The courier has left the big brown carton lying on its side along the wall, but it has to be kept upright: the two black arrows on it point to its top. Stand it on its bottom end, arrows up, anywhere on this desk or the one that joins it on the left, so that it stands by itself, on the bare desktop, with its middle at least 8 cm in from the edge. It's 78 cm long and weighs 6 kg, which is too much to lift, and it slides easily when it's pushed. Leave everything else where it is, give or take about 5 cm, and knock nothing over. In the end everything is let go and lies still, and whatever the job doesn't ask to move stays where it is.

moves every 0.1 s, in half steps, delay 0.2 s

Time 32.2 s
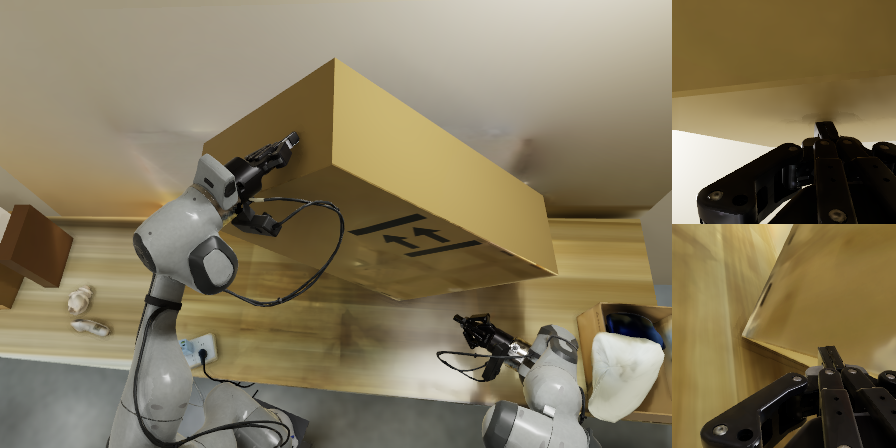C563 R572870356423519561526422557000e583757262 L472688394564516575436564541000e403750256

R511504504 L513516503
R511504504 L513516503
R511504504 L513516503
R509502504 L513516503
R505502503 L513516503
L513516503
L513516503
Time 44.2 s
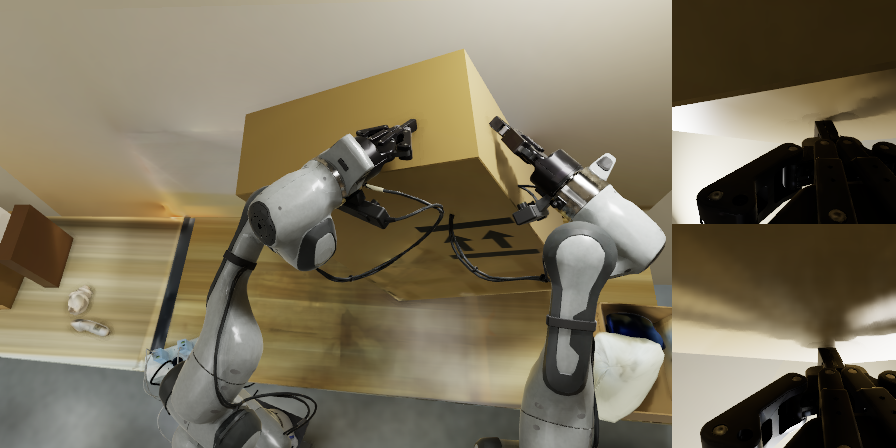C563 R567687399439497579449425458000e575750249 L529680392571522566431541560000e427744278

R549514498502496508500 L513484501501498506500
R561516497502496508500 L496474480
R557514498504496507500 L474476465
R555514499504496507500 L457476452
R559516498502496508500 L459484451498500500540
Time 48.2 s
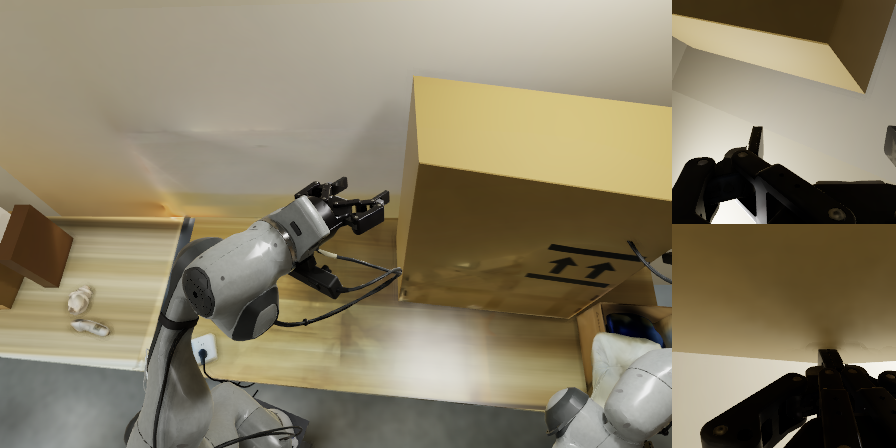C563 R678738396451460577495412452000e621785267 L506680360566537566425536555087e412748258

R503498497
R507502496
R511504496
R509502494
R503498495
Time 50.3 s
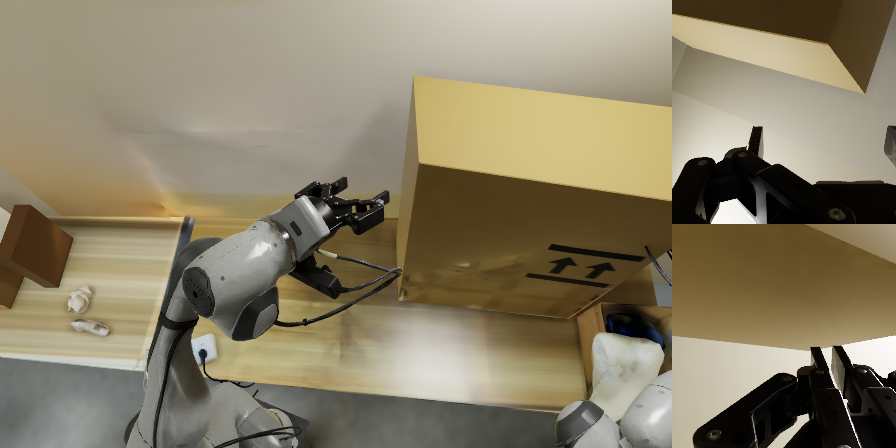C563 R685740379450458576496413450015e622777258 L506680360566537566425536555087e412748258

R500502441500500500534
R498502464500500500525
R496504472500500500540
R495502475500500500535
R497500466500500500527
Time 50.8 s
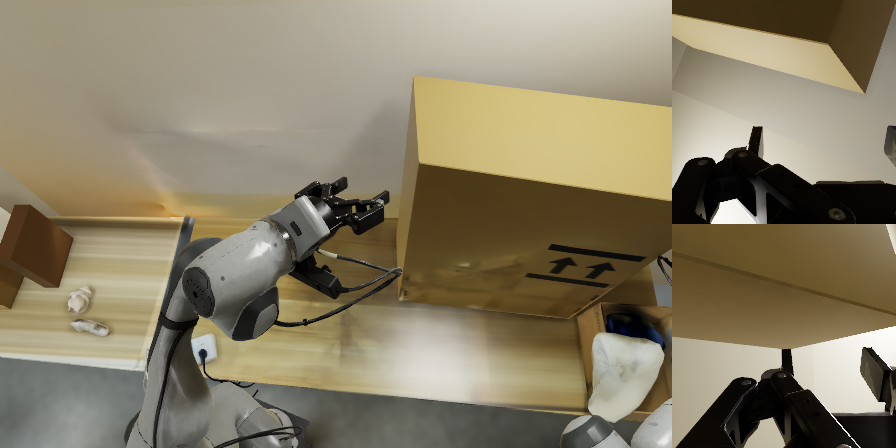C563 R687740365449458575496414450057e619769250 L506680360566537566425536555087e412748258

R498500472500500498519
R496502482498500498510
R497502486
R496500482
R499502484
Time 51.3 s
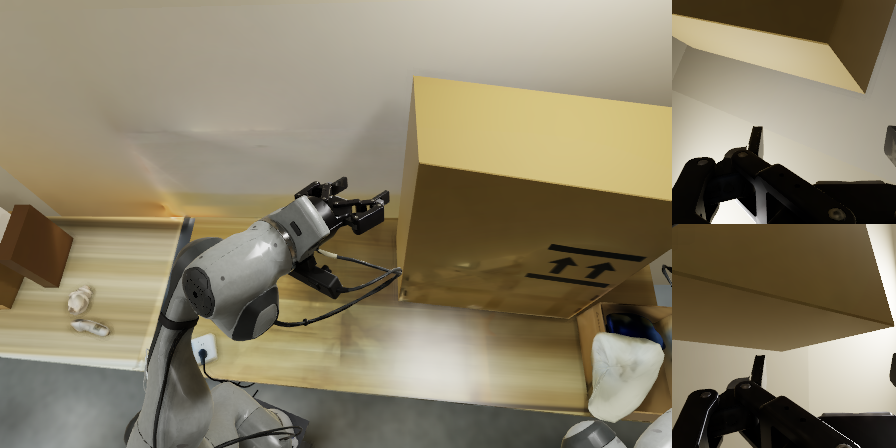C563 R687740359449459575496413450088e618767247 L506680360566537566425536555087e412748258

R497502486
R498502488
R496500493
R495502497
R496502501
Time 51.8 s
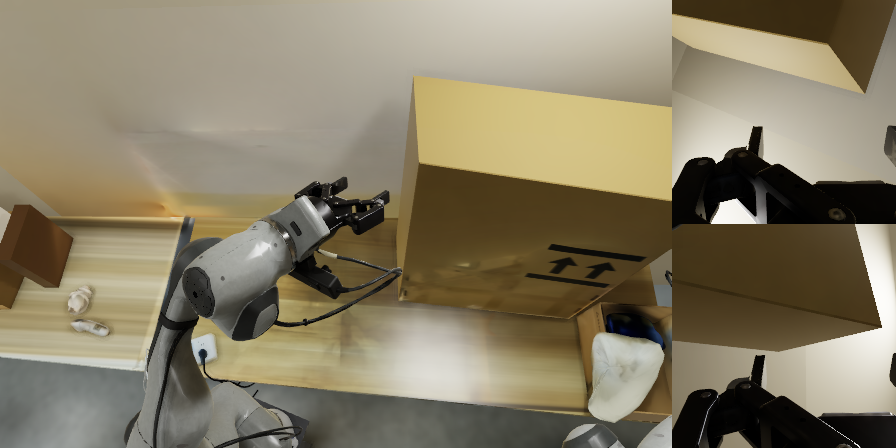C563 R687739355449459575496413450088e617765245 L506680360566537566425536555087e412748258

R496502501
hold
hold
hold
hold
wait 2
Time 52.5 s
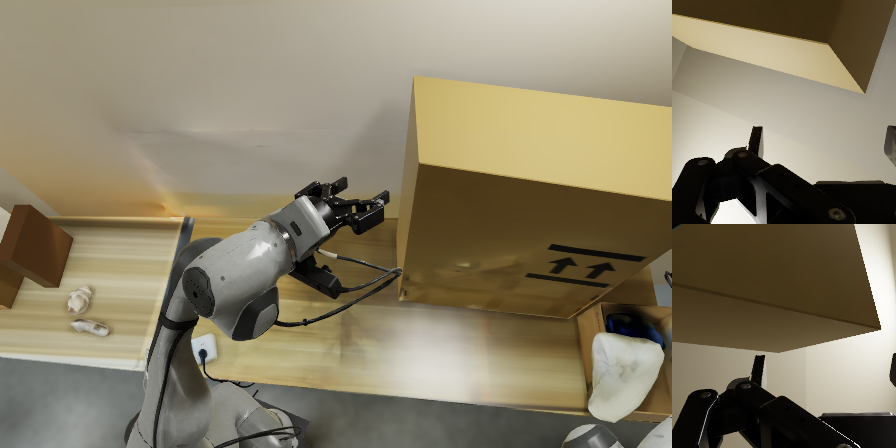C563 R686740355449459576496413450088e617765245 L506680360566537566425536555087e412748258

hold
hold
hold
hold
hold
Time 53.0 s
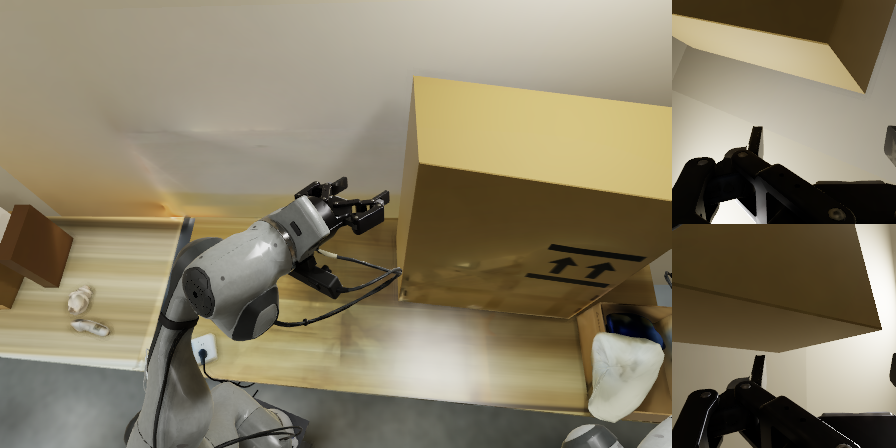C563 R686740355449459576496413450088e616765245 L506680360566537566425536555087e412748258

hold
hold
hold
hold
hold
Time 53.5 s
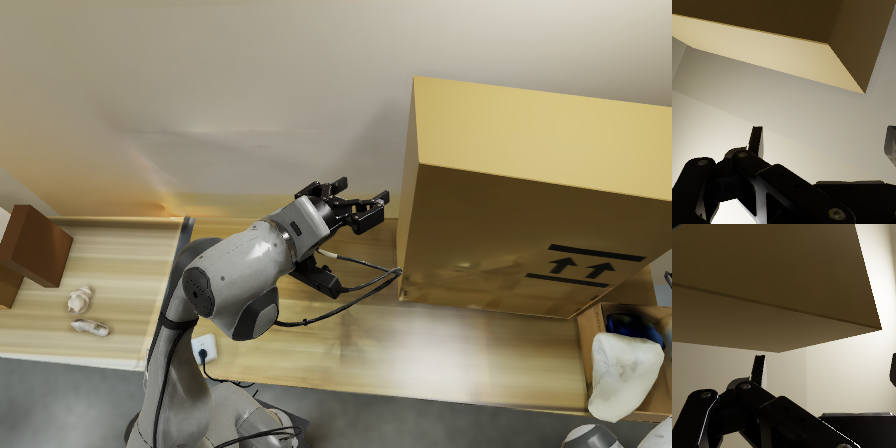C563 R686740355449459576496413450088e616765245 L506680360566537566425536555087e412748258

done
